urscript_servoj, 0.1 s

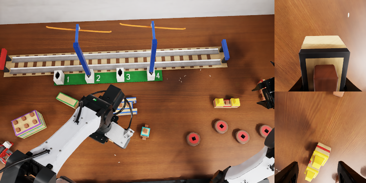R joints -40 112 87 -65 -19 30, 315 -443 95, 21 25 -94, -91 -29 -28, 48. L joints -30 88 56 -62 -1 89, 204 132 76, -5 4 -100, -87 49 6, 32. Camera 29 22 899, 37 -1 -93, -4 -100 0
servoj([-0.6967, 1.9469, 1.5127, -1.1383, -0.3307, 0.5293]) # right
rq_move(125) # right
servoj([-0.5288, 1.5386, 0.9773, -1.0744, -0.0161, 1.5500]) # left
rq_move(168) # left

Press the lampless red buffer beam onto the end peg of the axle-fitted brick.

servoj([-0.7485, 1.8812, 1.4342, -1.0473, -0.4049, 0.2614]) # right
rq_move(123) # right
servoj([-0.5281, 1.5182, 1.0083, -1.0840, -0.0095, 1.5601]) # left
rq_move(255) # left
